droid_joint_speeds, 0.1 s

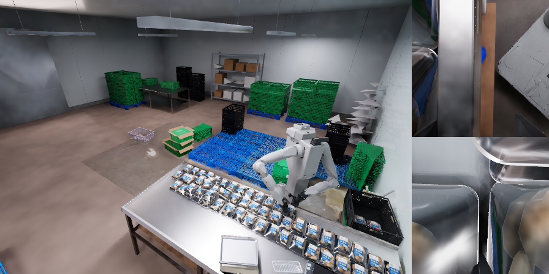R joints -39 -82 89 106 -56 -24 9, 374 -385 18, 24 30 -92, 69 -72 -6, 0. L joints 32 12 -84 -95 -28 28 68, 234 -233 23, -27 -33 -91, -68 73 -6, 53. Torso joints -222. Base. Camera 1564 -1604 1727, -86 23 -45, 25 97 0

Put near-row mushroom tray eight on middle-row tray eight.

[0.00, 0.00, 0.00, 0.11, -0.02, -0.06, -0.07, 1.00, -0.01, -0.03, 0.02, 0.02, -0.05, -0.01, -0.10, 0.40, 0.000, 0.000, 0.000, 0.00]
